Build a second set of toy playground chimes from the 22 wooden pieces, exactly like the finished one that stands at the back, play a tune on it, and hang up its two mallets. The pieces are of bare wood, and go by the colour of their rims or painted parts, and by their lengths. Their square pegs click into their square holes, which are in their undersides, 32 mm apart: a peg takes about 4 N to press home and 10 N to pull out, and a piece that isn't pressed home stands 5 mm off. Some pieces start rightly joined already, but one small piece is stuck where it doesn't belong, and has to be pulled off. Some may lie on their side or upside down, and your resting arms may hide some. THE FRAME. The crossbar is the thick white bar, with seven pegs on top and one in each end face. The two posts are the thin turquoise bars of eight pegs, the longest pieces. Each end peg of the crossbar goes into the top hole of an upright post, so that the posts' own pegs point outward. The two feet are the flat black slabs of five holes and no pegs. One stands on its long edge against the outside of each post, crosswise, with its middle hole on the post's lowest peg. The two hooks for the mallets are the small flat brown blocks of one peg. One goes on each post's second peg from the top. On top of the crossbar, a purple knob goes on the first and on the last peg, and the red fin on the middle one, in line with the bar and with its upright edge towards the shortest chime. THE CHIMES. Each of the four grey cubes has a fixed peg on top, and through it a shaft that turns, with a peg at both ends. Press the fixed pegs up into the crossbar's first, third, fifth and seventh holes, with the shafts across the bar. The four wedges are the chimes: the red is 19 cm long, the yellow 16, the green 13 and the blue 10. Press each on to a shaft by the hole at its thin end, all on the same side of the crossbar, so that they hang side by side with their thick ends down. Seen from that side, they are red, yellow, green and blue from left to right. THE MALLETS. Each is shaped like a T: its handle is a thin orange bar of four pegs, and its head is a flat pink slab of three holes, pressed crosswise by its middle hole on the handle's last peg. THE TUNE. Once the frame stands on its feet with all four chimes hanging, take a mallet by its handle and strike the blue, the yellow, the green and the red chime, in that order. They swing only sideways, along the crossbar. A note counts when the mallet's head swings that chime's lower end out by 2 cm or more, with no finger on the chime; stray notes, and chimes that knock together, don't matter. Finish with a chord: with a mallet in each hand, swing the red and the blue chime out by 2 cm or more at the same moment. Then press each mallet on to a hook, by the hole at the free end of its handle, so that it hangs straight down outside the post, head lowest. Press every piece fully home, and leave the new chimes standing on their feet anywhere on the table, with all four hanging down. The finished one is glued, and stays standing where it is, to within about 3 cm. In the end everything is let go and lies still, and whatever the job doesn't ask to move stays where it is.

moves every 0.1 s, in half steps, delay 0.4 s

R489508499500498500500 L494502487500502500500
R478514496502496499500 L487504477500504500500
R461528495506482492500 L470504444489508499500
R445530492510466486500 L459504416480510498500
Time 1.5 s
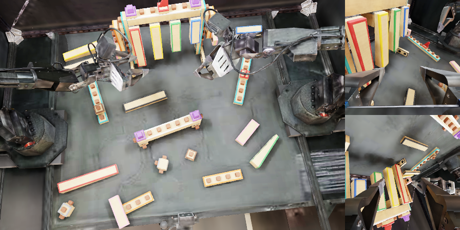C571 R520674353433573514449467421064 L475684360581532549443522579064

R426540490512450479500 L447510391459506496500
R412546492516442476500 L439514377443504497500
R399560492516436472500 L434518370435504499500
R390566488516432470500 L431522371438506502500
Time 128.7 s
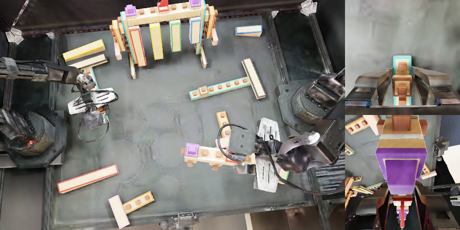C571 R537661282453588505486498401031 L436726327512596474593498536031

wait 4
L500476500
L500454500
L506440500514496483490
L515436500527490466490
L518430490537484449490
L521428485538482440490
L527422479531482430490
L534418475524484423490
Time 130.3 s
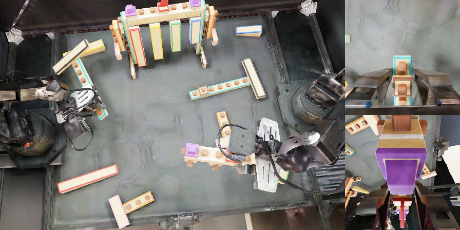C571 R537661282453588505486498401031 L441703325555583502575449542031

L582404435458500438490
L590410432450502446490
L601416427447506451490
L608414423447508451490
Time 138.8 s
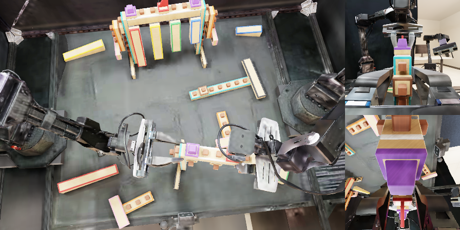C571 R538661282454589505486499401031 L505666285594468487514501599031

R507498489 L497498499
R507498489
R506500492
R506500492
R505498494
R505500494 L499502503
R507500496
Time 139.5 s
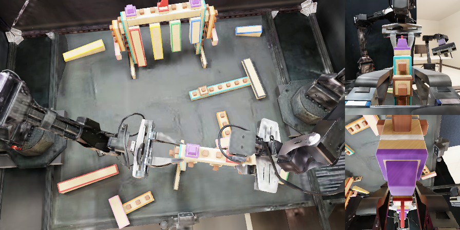C571 R538661282453588505487498401031 L505665285594468486514500599031

R505500496
R505500496
R505500496
R499498503499500498490
R495498506500502500490 L501500502
R495506506 L501502502
R495510506 L500506500
R495512504 L501506502
R495508504 L501512502501500502490
R495508506 L501518504
R498508507 L501522502
R498506507 L501522502
R496506508 L501518504
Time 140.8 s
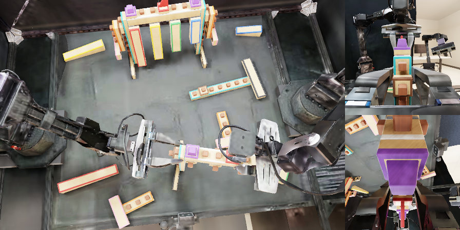C571 R538662281453588504487498401032 L505666284594468486515500599031

R498506507 L501520504
R498504507 L501518504
R498504507 L501518504
R498504507 L503516503
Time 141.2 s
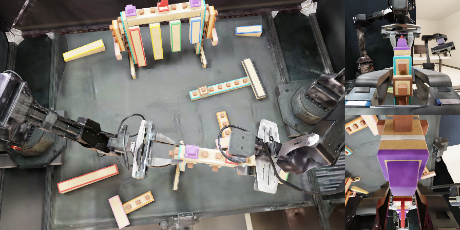C571 R537662281452588504487497401032 L505666284593467486515500599031

R498504507 L503518503
R498504507 L503518503
R498504507 L501518504
R497504505 L501518504
R496502501500500500490 L503518503
R496502501500500500533 L503518503
R496502501500500500533 L501516504
R497502503500500500528 L501514504
R487502519503506501508 L501510502
R484504524504506501500 L503512501
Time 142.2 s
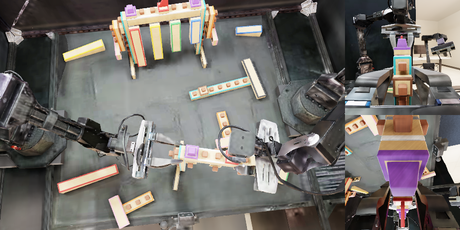C571 R538662281453588503487497401034 L505667284593467486515499599031

R486502521504506501500 L503510501
R488504521504506499500 L503508501
R488504516 L501508502
R493504511 L501510502
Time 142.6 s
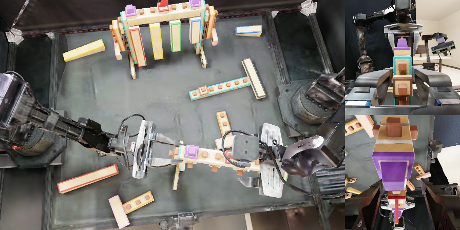C571 R539662278453588500490495401063 L505667284593467486515500599031

R507484502 L503508501
R522464497 L503508501
R531440492 L501508502
R538422488 L501508502
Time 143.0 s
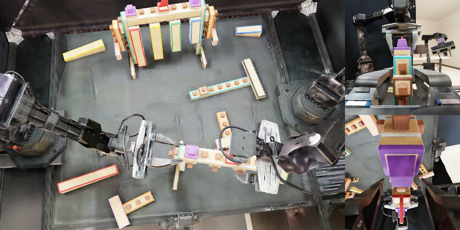C571 R538662281453588502488496401063 L505667284593467486515500599031

R540416507498492492500 L501508502
R542416527498486482500 L503508501
R520454565499484471500 L503510501
R497494597498484465500 L501510502
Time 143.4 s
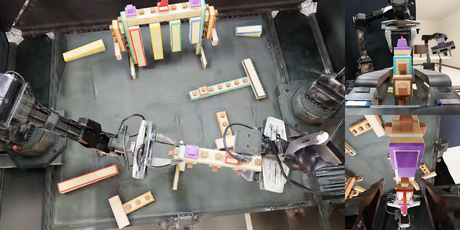C571 R541657282454589505486499401063 L505667284593467486515500599031

R472536611498488467500 L501510504
R463562612499490471500 L501510504
R460584602498490473500 L503510501
R454594596499492475500 L503508501
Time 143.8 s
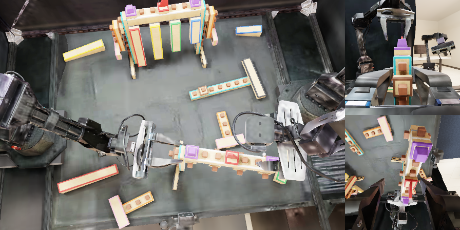C571 R546648288466594502498502400063 L505667284593467486515500599031

R453602590499492475500 L501510502
R451604586499492477500 L501510504
R451606584500492479500 L501510502
R451608584500492479500 L503508501
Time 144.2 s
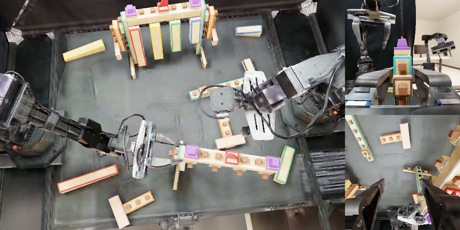C571 R538658308482598501506502400063 L505667284593467486515500599031

R452610582499492477500 L503508501
R454612581499492477500 L503508501
R454606575498492480500 L501510502
R449598572498490482500 L501510502
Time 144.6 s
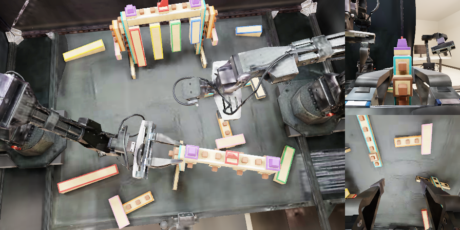C571 R529676324495600502513503401063 L505667285593467486515500599031

R455588564500490481500 L501510502
R461580556500490481500 L503506501
R475570541501492483500 L503508501
R486564529500492485500 L501510502
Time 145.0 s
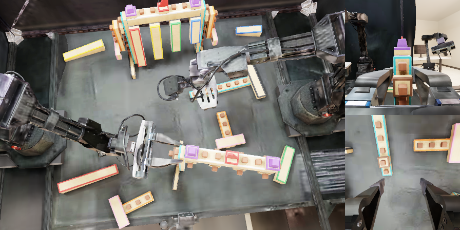C571 R521696339510599503520501402063 L505667285593467486515500599031

R492536515500496494500 L501510502
R493512504 L503508501
R491496499 L501510502
R491494497 L501510502
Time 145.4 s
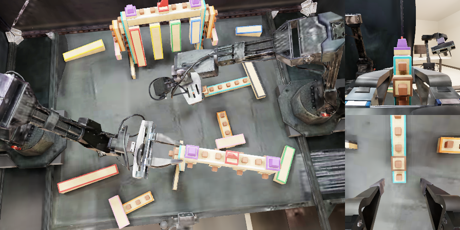C571 R516712349523597505526499403063 L505667285593467486515500599031

R491492497 L503506501
R494492495 L503508501
R495496497 L503506501
R497496499 L501510502
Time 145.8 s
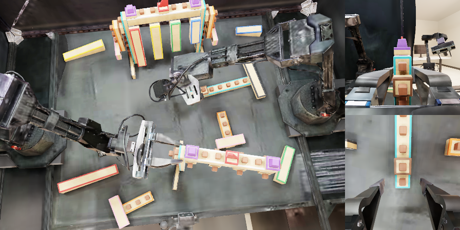C571 R516716350526596506527499404063 L505667285593467486515500599031

R498496501 L501510502
L501510502
L503508501
L503508501
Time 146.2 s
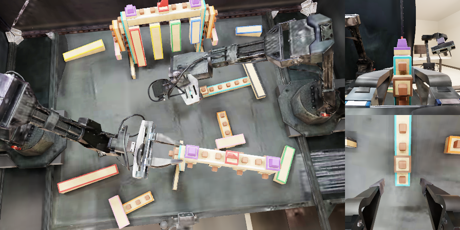C571 R515715350525597505527498404063 L505667285593467486515500599031

L503508501
L501510502
R503506501 L503508501
R504514501 L501510502
R507522502 L503508501
R513530502 L503508501
R518532503 L501508502
R518532503 L501510502
R518532503498500494500 L501510502
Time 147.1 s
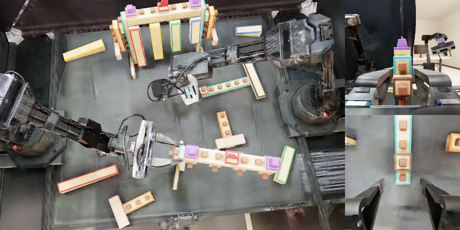C571 R514716350523597505527499404063 L505667285593467486515500599031

R517532501500500494500 L503508501
R518532503500500494500 L503508501
R517528501 L503508501
R516522499500500494488 L503508501
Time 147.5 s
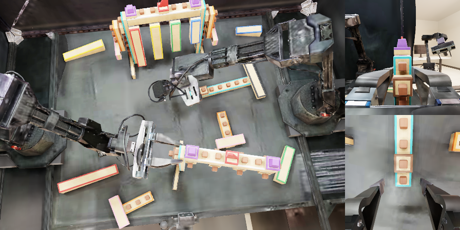C571 R514718350522597505527499404063 L505667285593467486515500599031

R515518500500500494488 L501510502
R515516500500500494492 L501510502
R515514500 L503508501
R515514500 L503508501
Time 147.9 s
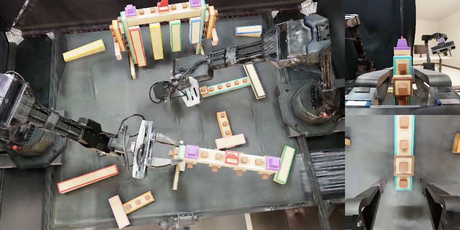C571 R515721350522597505527499404061 L505667285593467486515500599031

R511510501 L503508501
R508508500 L501508504
R504502501500500500489 L501510502
R500502500500500500489 L501510504
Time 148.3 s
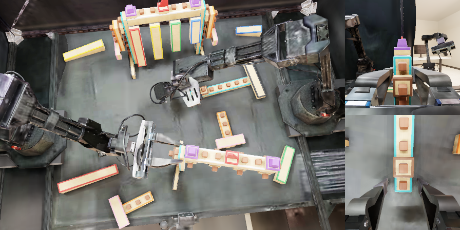C571 R516722350523597505527498404051 L505667285593467486515500599031

R500500500500500500493 L503508501
L503508501
L501508502
L501510504
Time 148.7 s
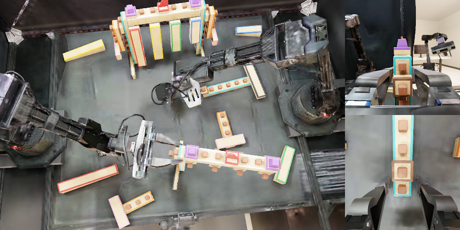C571 R517723350525597505528498404044 L505667285593467486515500599031

R500500500500500500460 L501510502
R500500500500500500460 L503508501
R500498500500502500470 L503506501
R499500498500500500470 L503506501
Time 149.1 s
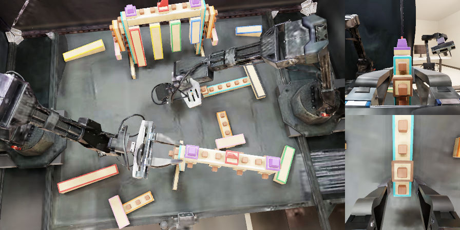C571 R517723350525597505528498404040 L505667285593467486515500599031

R500500500500500500470 L501510502
L503508501
L501510502
L501510502
L503508501
L503508503
L501510502
L501510502
L503508501
L503506501
L501510502
L501510502
L501510502
L503508501
R500480500 L503508501
R500462500 L503508501
R483438486499502509490 L501510502
R460418473498504521490 L501508502
R451396450499506536490 L501510504
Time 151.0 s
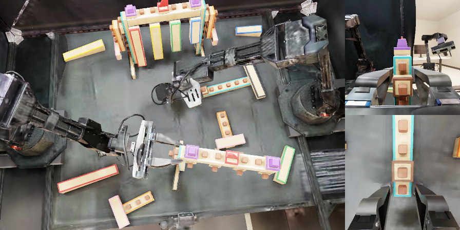C571 R517723350525597505527498404031 L505667285593467486515500599031

R453384431498504542490 L501510504
R474374416498504547490 L503508501
R499372410498504547490 L503508503
R527376412497504545490 L503508501
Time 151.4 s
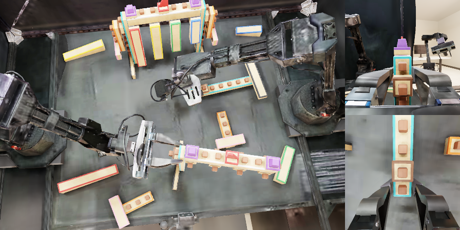C571 R516715349521598504524498403031 L505667285593467486515500599031

R544380413497504545490 L501510502
R561388418497504543490 L501508502
R569394420496504541490 L503508501
R578402421498504540490 L503508501
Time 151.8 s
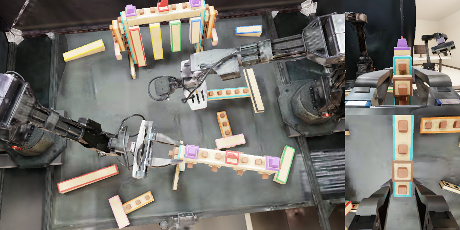C571 R514694336495600503519503402031 L505667285593467486515500599031

R583408422500502540490 L503506501
R590414424499502538490 L501510504
R594418425499502538490 L501510502
R598428426501502537490 L501510502
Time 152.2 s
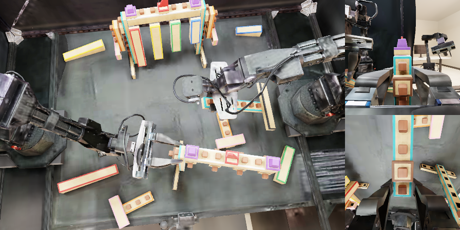C571 R526674323471596502511505401031 L505667285593467486515500599031

R598432424502502539490 L503508501
R599442421504502541490 L503508501
R597446422505502544490 L503508501
R594460412505504551490 L501510502
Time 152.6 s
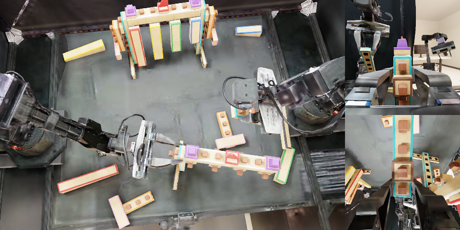C571 R543659310449586502504505400031 L505667285593467486515500599031

R592470405505506557490 L501510502
R566504402507508563490 L503508501
R541530403506508565490 L503508501
R506548425505508557490 L501510502
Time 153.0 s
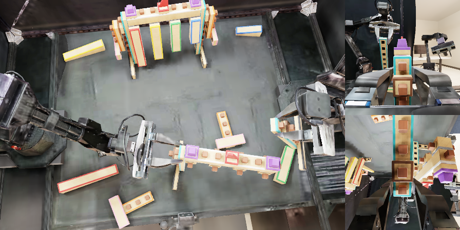C571 R562649297430571504498503400031 L505667285593467486515500599031

R485556440506506546490 L501510502
R481548464506502527490 L501510502
R484542482507500515490 L503508503
R487534493504498507490 L503508501
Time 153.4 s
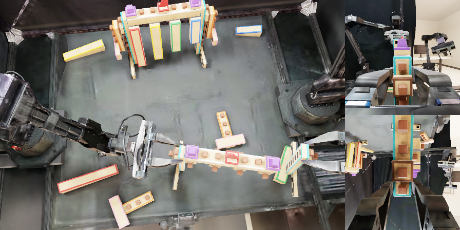C571 R574651281410544509490500401031 L505667285593467486515500599031

R488534495504498505490 L503508501
R488534495504498505490 L501510502
R488534495506498505490 L501510502
R492522496506498505490 L501510502
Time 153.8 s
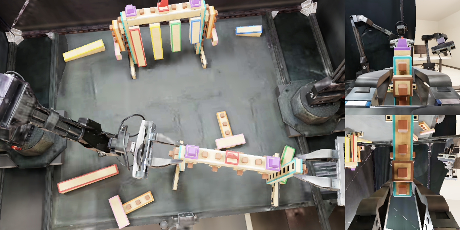C571 R573659276405530512487499401031 L505667285593467486515500599031

R496510495504498505490 L503508501
R499504496 L503508501
R498502494505498503490 L503508501
R498500494505498503490 L501510502
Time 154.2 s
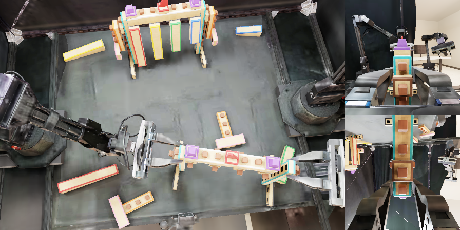C571 R571665276405530512487499401031 L505667285593467486515500599031

R498502494505498503490 L501508502
L503508501
L503508501
L503508501
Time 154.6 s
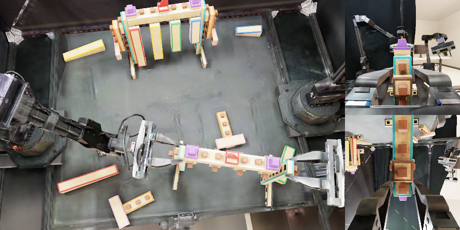C571 R571665276405529512487499401031 L505667285593467486515500599031

L501508502
L501510502
L501510502
R495498504 L503508501
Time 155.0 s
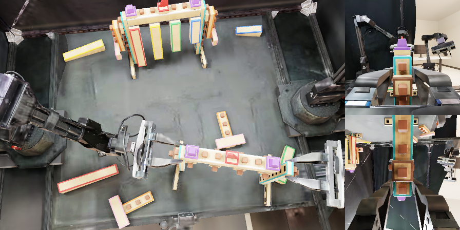C571 R571666276405528512488500401031 L505667285593467486515500599031

R489498505501502502490 L503508501
R489498505 L503508501
R491500505 L500510500
R493502504 L501510502
R495502504 L503508503
L503508501
L503508503
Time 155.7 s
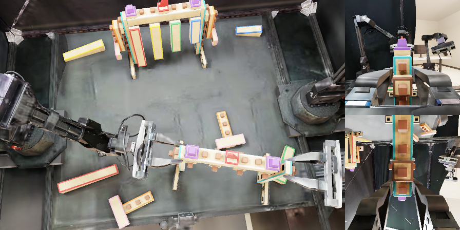C571 R569665276405527513487501401031 L505667285593467486515500599031

L501510502
L501510502
L501510502
L503508501
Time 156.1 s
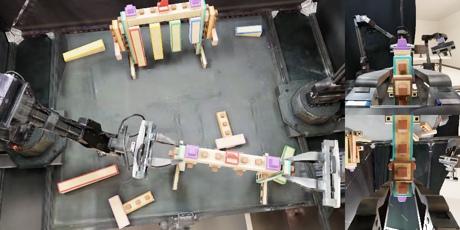C571 R569665276405527513487501401031 L505667285593467486515500599031

L503506501
R498500501 L503508501
R496498501 L501510502
R494500502 L501510502
R494500500 L503508503
R494500500 L503508501
R492500500 L503506501
R492500502 L501510502
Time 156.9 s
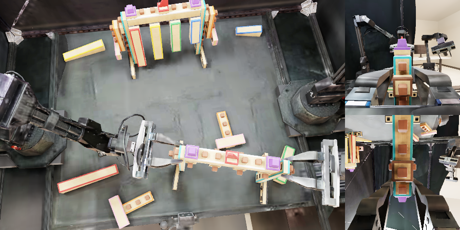C571 R568665277405527513487500401031 L505667285593467486515500599031

R494498500 L501508502
L503508501
L503506501
L501508502
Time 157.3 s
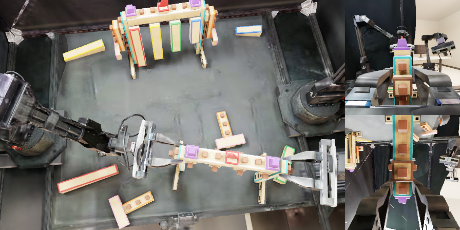C571 R567665277405527513487500401031 L505667285593467486515500599031

L501510502
L501510502
L503508501
L503508501
L503508501
R491500505 L503508501
R482500510500504500490 L503510503
R480500510 L503508503
R481500514500506500490 L504508505
R484498515501508502490 L506508505
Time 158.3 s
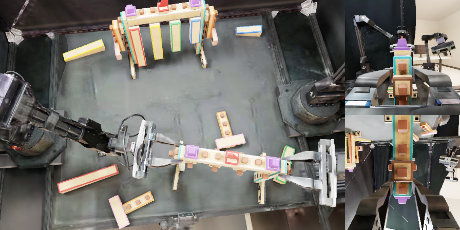C571 R567665277405527512487501401031 L505667285593467486515500599031

R481498519501508502490 L506508506
R480500517499508503490 L506508505
R480498517492508502490 L506508506
R480500517503508501490 L506506505
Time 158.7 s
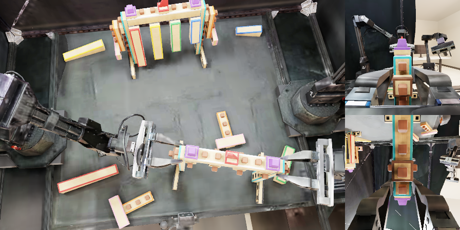C571 R565665277405528513487500401031 L505667284593467486515499599031

R482500516513508500490 L506508506
R482498516506508500490 L506506505
R481498514499508503490 L506506506
R486498510497506503490 L506506505
R491498505 L503508503
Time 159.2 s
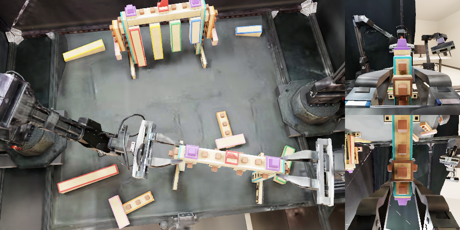C571 R565665277405528512487500401031 L505667285593467485515500599031

R495498504498502501490 L503508503
R498500501 L501508502
R503500495498498501490 L502508499
R503500495 L500510500
